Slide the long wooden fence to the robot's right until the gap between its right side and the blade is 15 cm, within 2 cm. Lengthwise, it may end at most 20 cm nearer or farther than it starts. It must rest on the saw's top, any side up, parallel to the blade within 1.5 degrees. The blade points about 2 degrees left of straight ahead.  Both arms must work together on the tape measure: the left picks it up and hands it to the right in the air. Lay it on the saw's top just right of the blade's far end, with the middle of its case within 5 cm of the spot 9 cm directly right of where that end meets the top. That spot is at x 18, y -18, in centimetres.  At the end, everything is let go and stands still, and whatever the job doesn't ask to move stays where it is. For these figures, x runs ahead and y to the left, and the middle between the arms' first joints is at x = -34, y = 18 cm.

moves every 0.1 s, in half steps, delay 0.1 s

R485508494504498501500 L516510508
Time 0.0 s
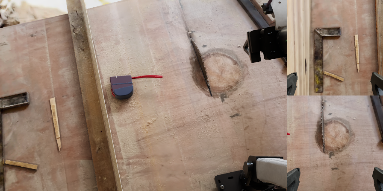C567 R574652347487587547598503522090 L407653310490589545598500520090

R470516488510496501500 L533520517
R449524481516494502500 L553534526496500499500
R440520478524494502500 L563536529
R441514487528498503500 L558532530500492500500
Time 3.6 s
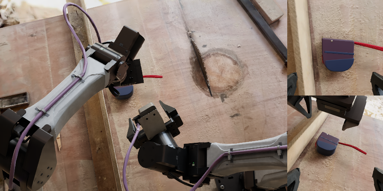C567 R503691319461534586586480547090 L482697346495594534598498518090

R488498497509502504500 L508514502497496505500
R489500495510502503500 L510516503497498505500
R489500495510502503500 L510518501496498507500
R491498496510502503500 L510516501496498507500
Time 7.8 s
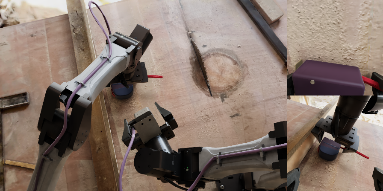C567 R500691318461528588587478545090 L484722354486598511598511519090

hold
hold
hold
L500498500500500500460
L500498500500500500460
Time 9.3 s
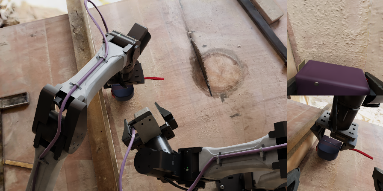C567 R500691318461528588586478545090 L484714350491599509598507520067

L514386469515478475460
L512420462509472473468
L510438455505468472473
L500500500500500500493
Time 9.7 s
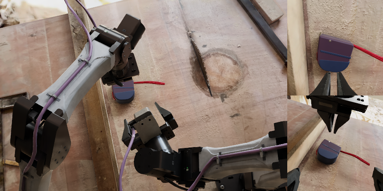C567 R500691318461528588586478545090 L484699345500599513595496530004

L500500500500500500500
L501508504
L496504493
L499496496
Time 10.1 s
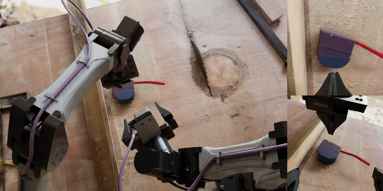C567 R500691318461528588586478545090 L484699344501599513595495531000

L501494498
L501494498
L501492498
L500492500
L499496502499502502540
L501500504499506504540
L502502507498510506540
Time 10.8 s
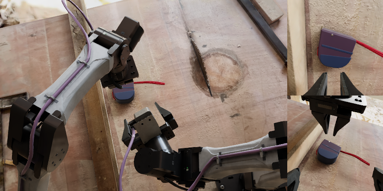C567 R500691318461528588586478545090 L484699344501599512595496531027

L505506512498512508540
L505512512496514509540
L506514510496514509523
L506516508495516511507
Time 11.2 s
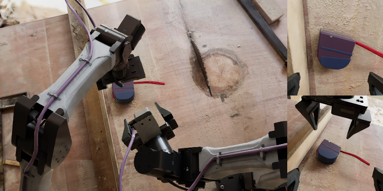C567 R500691318461528588586478545090 L485700345499599511596498528085

L506516508495516511500
L508528510495518511500
L506542510493518511500
L502560509496514509500
